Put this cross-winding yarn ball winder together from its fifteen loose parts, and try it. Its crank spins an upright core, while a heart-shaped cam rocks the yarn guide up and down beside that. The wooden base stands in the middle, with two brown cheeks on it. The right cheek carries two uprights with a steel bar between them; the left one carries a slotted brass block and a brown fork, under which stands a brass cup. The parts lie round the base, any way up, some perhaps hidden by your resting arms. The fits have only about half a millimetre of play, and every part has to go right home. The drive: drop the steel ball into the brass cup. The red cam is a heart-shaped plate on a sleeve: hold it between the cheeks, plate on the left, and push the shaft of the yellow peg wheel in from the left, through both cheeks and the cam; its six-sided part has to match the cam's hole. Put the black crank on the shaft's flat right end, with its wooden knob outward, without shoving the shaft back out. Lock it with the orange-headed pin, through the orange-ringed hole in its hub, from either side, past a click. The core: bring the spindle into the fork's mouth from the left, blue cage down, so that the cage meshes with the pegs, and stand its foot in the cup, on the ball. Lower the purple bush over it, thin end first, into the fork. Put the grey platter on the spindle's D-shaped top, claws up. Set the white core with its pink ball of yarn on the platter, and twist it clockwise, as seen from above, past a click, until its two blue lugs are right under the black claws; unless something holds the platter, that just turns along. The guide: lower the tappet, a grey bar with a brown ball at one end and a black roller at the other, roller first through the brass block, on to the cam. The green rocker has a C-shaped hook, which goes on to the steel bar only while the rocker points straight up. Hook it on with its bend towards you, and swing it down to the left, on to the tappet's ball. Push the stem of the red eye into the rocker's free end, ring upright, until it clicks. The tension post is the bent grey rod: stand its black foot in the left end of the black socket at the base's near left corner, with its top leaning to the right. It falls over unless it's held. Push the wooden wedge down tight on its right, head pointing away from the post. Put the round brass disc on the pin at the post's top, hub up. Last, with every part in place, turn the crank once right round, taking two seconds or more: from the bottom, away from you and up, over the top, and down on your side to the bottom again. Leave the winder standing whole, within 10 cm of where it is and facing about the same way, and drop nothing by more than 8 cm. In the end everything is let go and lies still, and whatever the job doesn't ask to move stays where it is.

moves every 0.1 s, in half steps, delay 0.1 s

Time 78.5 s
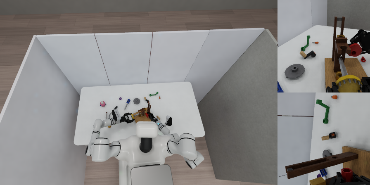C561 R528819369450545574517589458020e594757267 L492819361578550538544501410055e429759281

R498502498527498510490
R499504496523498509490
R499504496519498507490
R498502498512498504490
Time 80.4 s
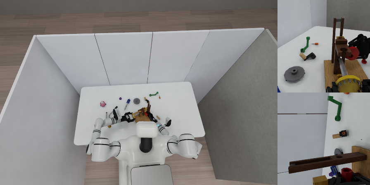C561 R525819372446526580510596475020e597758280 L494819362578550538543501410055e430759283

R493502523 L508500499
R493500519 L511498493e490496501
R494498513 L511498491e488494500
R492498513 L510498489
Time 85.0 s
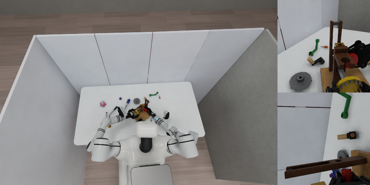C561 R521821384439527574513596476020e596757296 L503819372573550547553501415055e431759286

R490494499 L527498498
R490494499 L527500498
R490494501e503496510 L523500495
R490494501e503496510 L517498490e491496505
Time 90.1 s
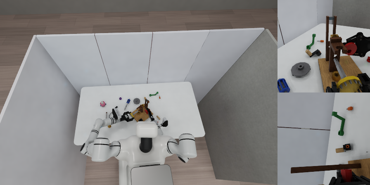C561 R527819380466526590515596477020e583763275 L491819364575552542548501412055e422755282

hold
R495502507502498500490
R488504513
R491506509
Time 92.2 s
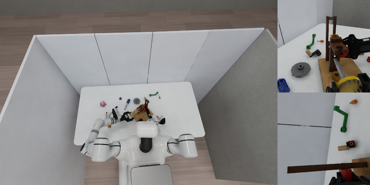C561 R521820386465526590514597478020e581764284 L491819364575552542548501412055e422755282

R493500507
R493500509
R497500506
hold
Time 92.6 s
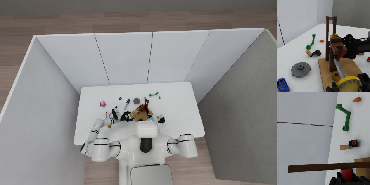C561 R520820387465525590515597479020e580764286 L491819364575552542548501412055e422755282

hold
hold
R500500502500498502508
hold
hold
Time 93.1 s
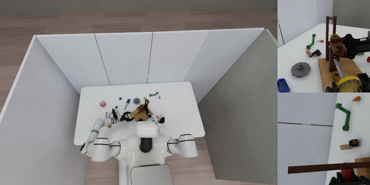C561 R520820387464525590514597478020e581764287 L491819364575552542548501412055e422755282

hold
hold
hold
hold
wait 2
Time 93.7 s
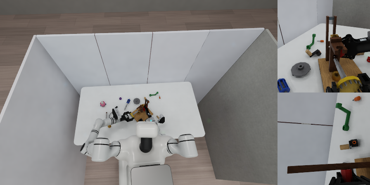C561 R520820387464525590514597478020e581763287 L491819364575552542548501412055e422755282

hold
R500500500500498500500
hold
R500500498498496500500
Re516496516
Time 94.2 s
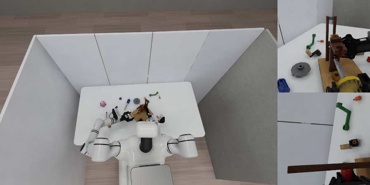C561 R520820387463526589515597478020e582763288 L491819364575552542548501412055e422755282

R500498500500496502500e515494520
R498496502
R500504500498496500500
hold
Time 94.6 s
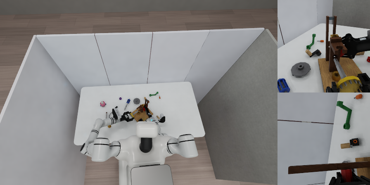C561 R520820387461525588514597479020e584762290 L491819364575552542548501412055e422755282

R500502498498496500500
R500500498500494500500e516494518
Re515492520
R498500500500496500500
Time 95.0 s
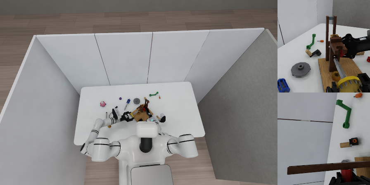C561 R520820387459526587514597478020e586762291 L491819364575552542548501412055e422755282

R498502500498494500500
hold
R500498500500496502500
R498498500
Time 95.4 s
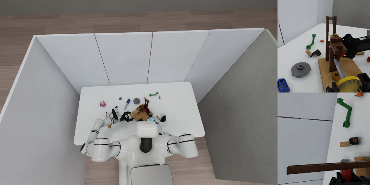C561 R520820387457526586515596478020e587761293 L491819364575552542548501412055e422755282

R498500500500494500500
Re513492520
R500500500500494500500
hold
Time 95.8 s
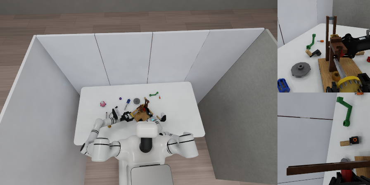C561 R519820387454526585515596478020e589760295 L491819364575552542548501412055e422755282

R500500498500496500500
R500500498500496502500
R498500500498494502500
hold
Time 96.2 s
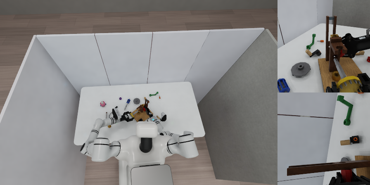C561 R519820387453526584515597479020e590760297 L491819364575552542548501412055e422755282

hold
R498500500500496502500
R498500500499494504500
hold
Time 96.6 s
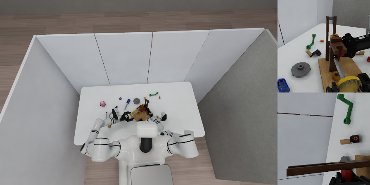C561 R519820387450526583515597478020e591759298 L491819364575552542548501412055e422755282

R500500500500496500500
hold
R500500500498494502500
R500500500498494502500
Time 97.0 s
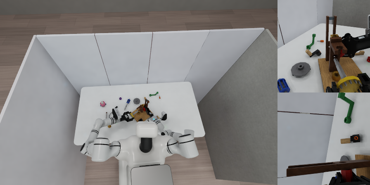C561 R519820387449526582515597478020e592758300 L491819364575552542548501412055e422755282

R500500500
hold
hold
hold
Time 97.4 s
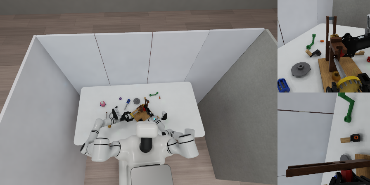C561 R519820387447527581515596478020e593757301 L491819364575552542548501412055e422755282

hold
R500500500500498500500
R500500500500496500500
hold
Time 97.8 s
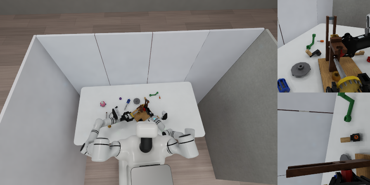C561 R519820387446527580515596478020e593757301 L491819364575552542548501412055e422755282

R498500500500496502500
hold
R500500500500496500500e504500499
hold
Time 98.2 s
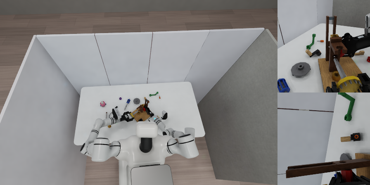C561 R519820387444526579515596478020e593757302 L491819364575552542548501412055e422755282

R500500500498496502500
hold
R498500500500494500500
hold
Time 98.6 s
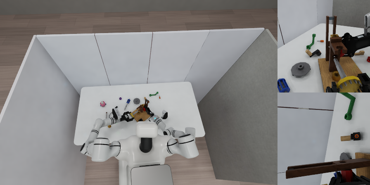C561 R519820387442526577515596478020e594756303 L491819364575552542548501412055e422755282

R500500500500494500500
hold
R500500500500496500500e503500494
R498500500500496502500e503502494
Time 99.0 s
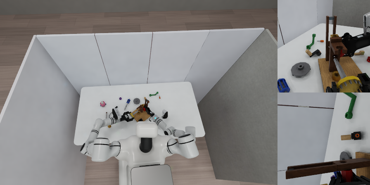C561 R519820387440526576516596479020e595755304 L491819364575552542548501412055e422755282

R500500500498496502500
hold
R500500500500496502500
R500500500500494502500
